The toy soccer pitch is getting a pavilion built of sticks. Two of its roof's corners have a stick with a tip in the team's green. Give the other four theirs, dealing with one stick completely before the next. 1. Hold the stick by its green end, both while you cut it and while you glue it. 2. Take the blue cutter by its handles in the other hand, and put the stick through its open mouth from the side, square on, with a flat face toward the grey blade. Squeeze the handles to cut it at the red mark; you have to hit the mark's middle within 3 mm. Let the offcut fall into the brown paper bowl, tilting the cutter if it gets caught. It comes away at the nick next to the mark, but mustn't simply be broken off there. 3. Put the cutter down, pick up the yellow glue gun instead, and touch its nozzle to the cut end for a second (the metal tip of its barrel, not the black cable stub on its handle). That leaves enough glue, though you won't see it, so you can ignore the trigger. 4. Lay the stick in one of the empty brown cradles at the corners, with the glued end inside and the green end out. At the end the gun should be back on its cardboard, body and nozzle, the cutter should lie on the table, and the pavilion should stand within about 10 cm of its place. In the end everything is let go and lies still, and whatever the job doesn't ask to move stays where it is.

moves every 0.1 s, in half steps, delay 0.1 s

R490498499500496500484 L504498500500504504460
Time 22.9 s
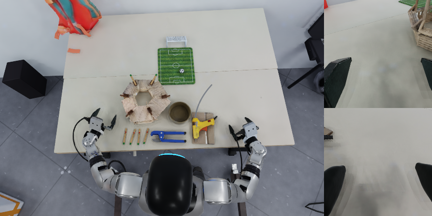C571 R591744317469539586592489538082e579713240 L436740328535521592592509463082e444719250

R480496497498492500484 L506494498502508506460
R464492494498486500491 L512488497503516514463
R453492493496484500500 L516484495503522520482
R441486491496478500500 L522482493506528526494
R431484490496474500500 L526478492508532528500
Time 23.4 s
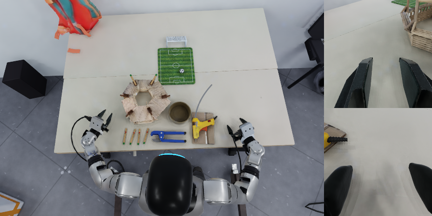C571 R586743316464541584589489544066e579713238 L437738327540521589589515456031e443718250

R425482486494472500500 L528476492508534530500
R421482487494472500500 L528476492506534530500
R419482485494472498500 L529476490506536530500
R417482485494472500500 L530474492508536530500
R417484483494472500500 L529474490508536530500
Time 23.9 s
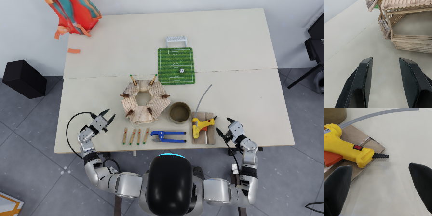C571 R569739313446544572577490563066e580712236 L444733325558529577567537436031e439714252

R419484483494472500500 L529476488508536530500
R419486481494472498500 L529476488508536530500
R417486481492472498500 L529476488508536530500
R415488481494472498500 L529478488508536530500
R417490481494472498500 L529478486508536530500
